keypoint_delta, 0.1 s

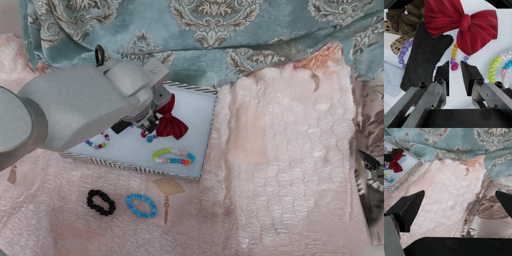R 344 795 339, -32 59 74, 92 -1 40, 98. L -105 1007 464, 6 98 19, 71 9 -70, 20. Camera 1055, 0 91 42, 100 0 0

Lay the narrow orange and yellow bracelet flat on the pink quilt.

L499518504503501499497500505
